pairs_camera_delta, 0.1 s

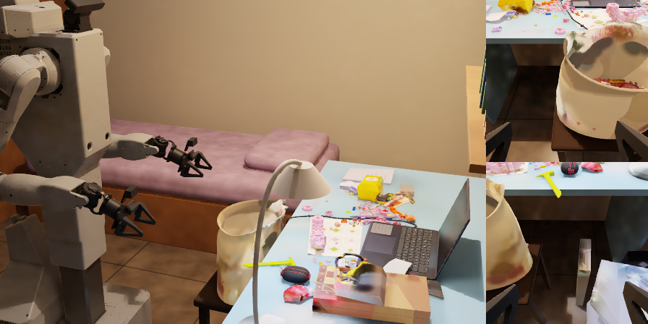R -307 208 1787, 88 47 -11, -29 34 -89, 89. L -149 35 2210, 88 45 -16, -33 34 -88, 89. Base. Camera 905, 0 -94 -34

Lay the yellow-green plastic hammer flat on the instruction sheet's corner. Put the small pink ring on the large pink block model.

R: position x=+0 y=+0 z=+0 grip=-1 | L: position x=+0 y=+0 z=+0 grip=+1 | base forward=+10 left=+0 turn_left=+0.0
